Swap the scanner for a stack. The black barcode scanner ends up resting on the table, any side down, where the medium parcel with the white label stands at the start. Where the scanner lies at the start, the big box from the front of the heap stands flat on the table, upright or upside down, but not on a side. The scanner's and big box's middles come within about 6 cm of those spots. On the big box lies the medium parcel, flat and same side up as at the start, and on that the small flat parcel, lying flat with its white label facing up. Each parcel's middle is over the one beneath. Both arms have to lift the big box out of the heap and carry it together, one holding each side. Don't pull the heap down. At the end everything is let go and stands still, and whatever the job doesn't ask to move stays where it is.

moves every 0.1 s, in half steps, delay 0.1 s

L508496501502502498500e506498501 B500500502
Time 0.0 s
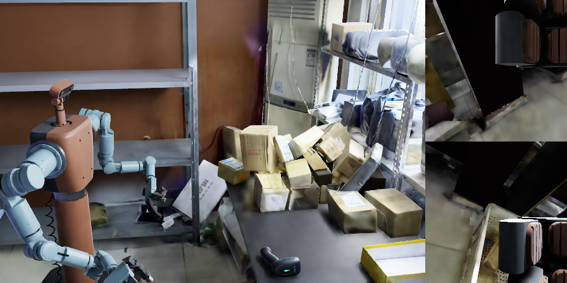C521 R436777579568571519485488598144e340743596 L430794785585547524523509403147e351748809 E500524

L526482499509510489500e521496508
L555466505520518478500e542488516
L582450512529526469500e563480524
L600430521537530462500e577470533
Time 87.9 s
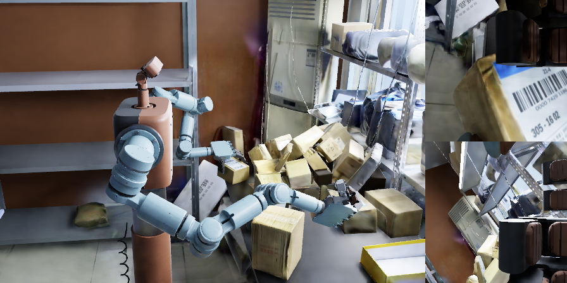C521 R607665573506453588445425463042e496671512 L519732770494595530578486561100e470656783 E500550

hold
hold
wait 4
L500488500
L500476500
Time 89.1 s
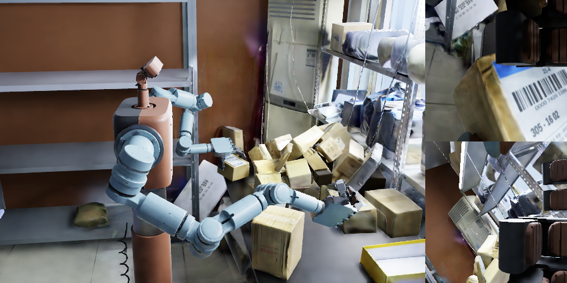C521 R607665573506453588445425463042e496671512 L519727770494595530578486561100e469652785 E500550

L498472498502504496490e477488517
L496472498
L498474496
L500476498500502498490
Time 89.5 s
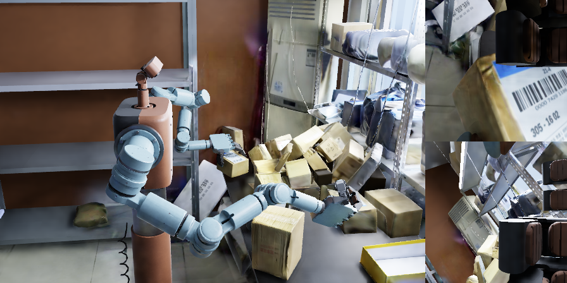C521 R607665573506453588445425463042e496671512 L518721769495595531579484559099e466649787 E500550

L498476498502504496490
L496474496504504496490e478496511
L494474494502504496490e476496513
L494474496502502496490
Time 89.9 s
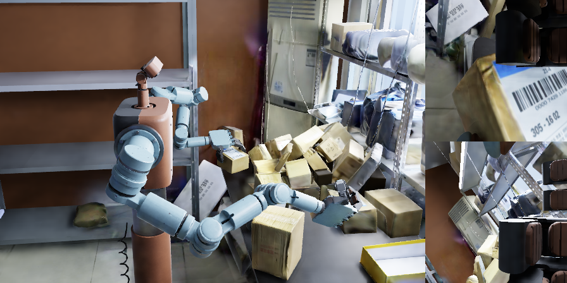C521 R607665573506453588445425463042e496671512 L518716768499594533580481557099e464647789 E500550

L496474494504502496490
L496474494502504496490
L494474494502504496490e476492513
L496478496502504496490e474496511
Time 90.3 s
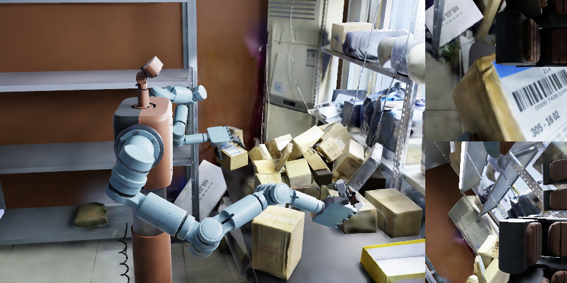C521 R607665573506453588445425463042e496671512 L517710767502593536581477554099e462645791 E500550

L494480498502502496490
L496476496502504496490
L496474492502504496490
L494472494504504496490
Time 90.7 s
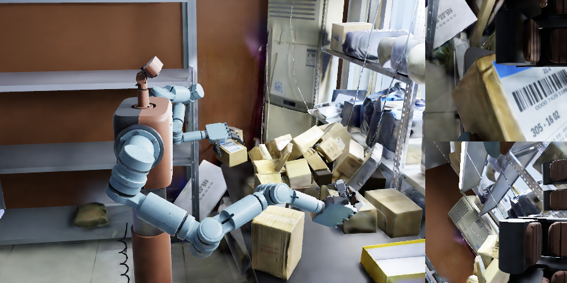C521 R607665573506453588445425463042e496671512 L516705766506593537582474552099e458644793 E500550

L494474494502504496490e472492511
L496474496502504496490e470494511
L494476496502504496490
L496476496502502496490
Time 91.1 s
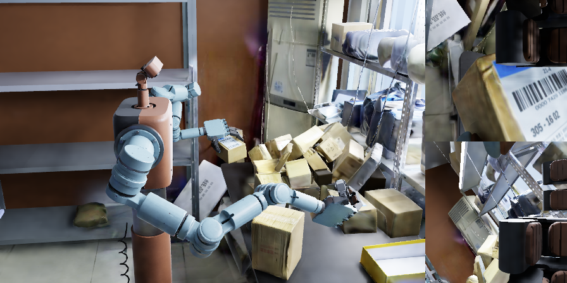C521 R607665573506453588445425463042e496671512 L514699764510592539582470548099e454642794 E500550

L498488498
hold
hold
hold
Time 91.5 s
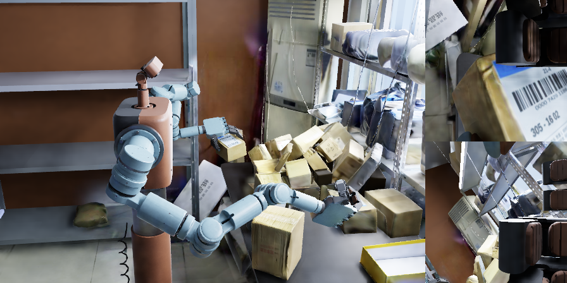C521 R607665573506453588445425463042e496671512 L514697764511591539583469547099e453641795 E500550

L504500494500502498490e502502500
L519500479500508496490e510506496
L536498455498516494490e518510493
L552494432496524490490e526516489
L565492412496530488490e535524483
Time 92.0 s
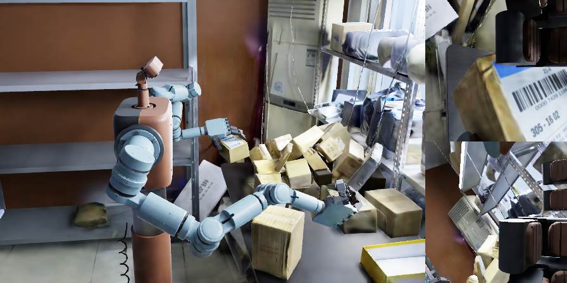C521 R607665574506453588445425463042e497671512 L519697757518591537585466540099e456643793 E500550

L572488391499534484490e543530476
L575482371499538482490e551536468
L573480353499542482490e553536462
L570472340499544480490e556538454
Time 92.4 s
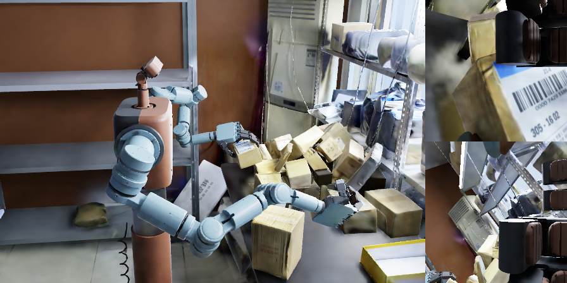C521 R607665574506453588445425463042e497671512 L535694731539588528588456516099e465649788 E500550

L564466330501544480490e558540446
L557460322503542478490e558540438
L547456320503542478490e557540430
L539454319505540482490e553538424
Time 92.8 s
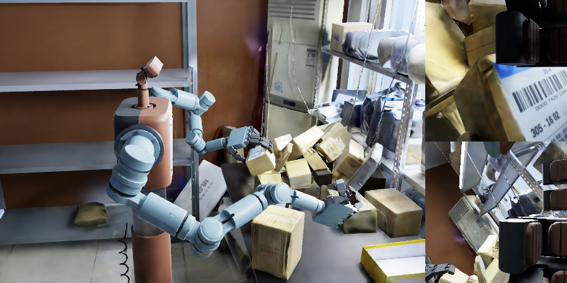C521 R607665574506453588445425463042e497671512 L549686693559580512581442486099e477657775 E500550

L533454323507536482490e549534416
L524454329509532484490e545532408
L520454337510528488490e538528403
L518456347510524490490e532524399
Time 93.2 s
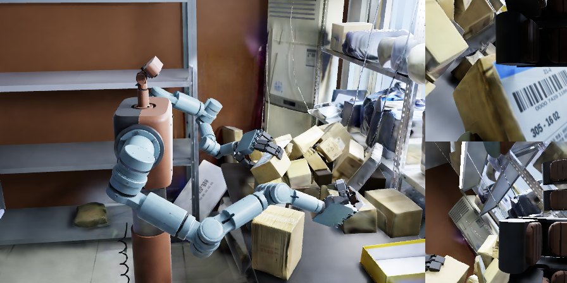C521 R607665574506453588445425463042e497671512 L556676654570572499566435462099e488665757 E500550

L515462358510520494490e526518397
L511468368510518500490e518512397
L506474380512514504490e510508398
L502480390512512508490e504504400
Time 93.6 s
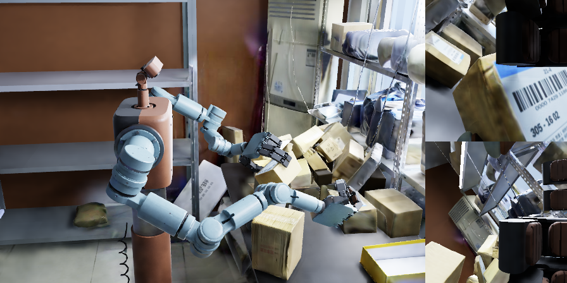C521 R607665574506453588445425463042e497671512 L559669624571570495557438446099e493668735 E500550

L496488400510512512490e498500404
L489496410511510514490e493496410
L485502419511510516490e489492418
L477506429509512520490e487488425
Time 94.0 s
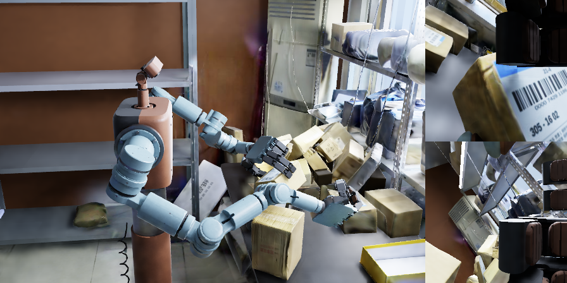C521 R607665574506453588445425463042e497671512 L558669603563578497558450436099e492668715 E500550

L474508439511510516490e483492431
L470512449509508518490e484488443
L472512457509508514490e488488456
L475508467508506512490e489490464
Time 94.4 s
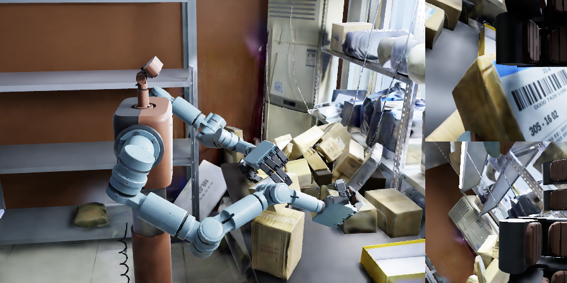C521 R607665574506453588445425463042e497671512 L552671590552586499559464428099e490666701 E500550

L479506477504504510490e491494476
L488504488e494496488
L496500494e498498496
hold
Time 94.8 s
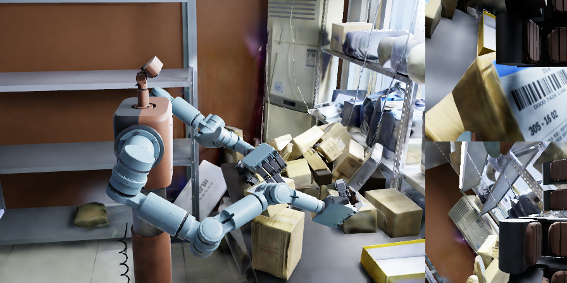C521 R607665574506453588445425463042e497671512 L549673586547588500559469425099e488665696 E500550

hold
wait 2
L510502502500498508490
L522506503499494514490
L528506503497494514490
